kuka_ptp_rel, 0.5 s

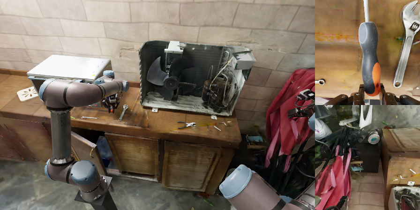R joints 45 -128 111 -95 -70 -42, 371 -535 422, 49 -1 -87, -1 100 -2, 88. L joints 87 -62 91 -101 -92 174, 554 573 66, -33 -2 -94, 8 -100 -1, 27. Camera -341 33 1069, 71 14 -69, 19 -98 0

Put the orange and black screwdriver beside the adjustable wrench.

L: PTP_REL {A1 -0.02, A2 -0.01, A3 0.03, A4 -0.06, A5 0.09, A6 -0.22}
L: GRIP(0.0)
